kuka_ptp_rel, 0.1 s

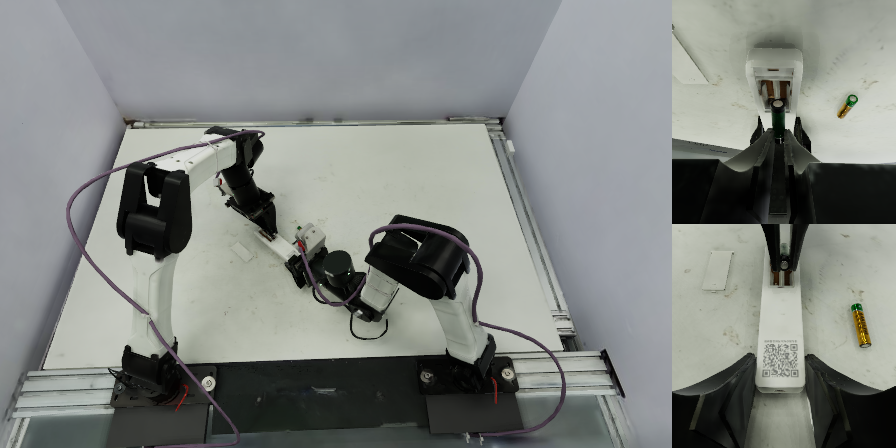R joints 55 119 33 72 9 2, 282 51 18, 68 69 -23, 71 -70 0, 36. L joints -19 128 103 -72 16 -63, 343 110 52, -20 -21 -96, 71 -70 0, 9. Camera -185 -26 867, 55 -2 -83, -4 -100 1

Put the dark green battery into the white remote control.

R: PTP_REL {A1 0.01, A2 0.16, A3 -0.10, A4 1.43, A5 0.10, A6 0.15}
R: GRIP(0.0)
L: PTP_REL {A1 -0.27, A2 0.38, A3 0.36, A4 0.12, A5 0.04, A6 -0.28}
L: GRIP(0.0)
